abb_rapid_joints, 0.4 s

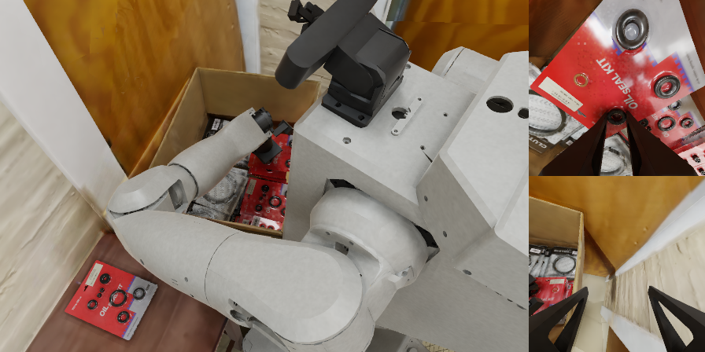R joints 2 -5 -33 130 55 -38 83, 469 -430 212, 78 3 -63, 33 -87 37, 89. L joints 64 7 -108 -83 32 55 29, 401 -210 -87, -2 -16 -99, -97 24 -2, 28. Camera -14 342 979, 31 -40 -86, -79 -61 0
T_ROB_R: MoveAbsJ [2.4,-4.6,-33.4,130.4,55.3,-38.3,82.9], vmax, fine, tool0;
T_ROB_R: g_MoveTo 88.9;
T_ROB_L: MoveAbsJ [64.0,6.9,-107.8,-83.4,32.1,54.5,29.0], vmax, fine, tool0;
T_ROB_L: g_MoveTo 28.0;

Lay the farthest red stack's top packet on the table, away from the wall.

T_ROB_L: MoveAbsJ [68.1,7.5,-108.3,-83.2,32.2,54.3,33.1], vmax, fine, tool0;
T_ROB_L: g_MoveTo 0.0;
